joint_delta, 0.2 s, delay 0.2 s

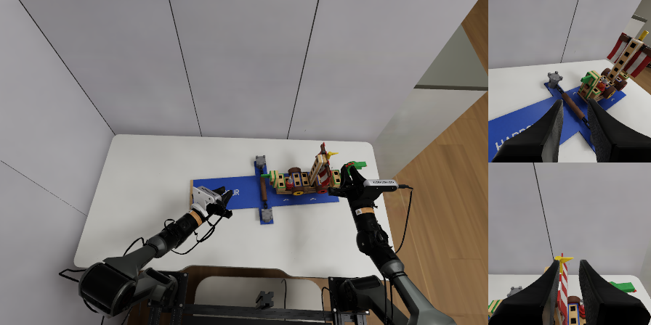R joints 11 54 -22 12 -25 -6, 322 -270 318, 99 10 -9, 9 -99 -11, 21. L joints -23 76 -17 23 -38 -34, 286 113 216, 74 -61 -29, -52 -78 33, 26. Camera -82 42 1089, 48 1 -88, 2 -100 0

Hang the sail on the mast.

done
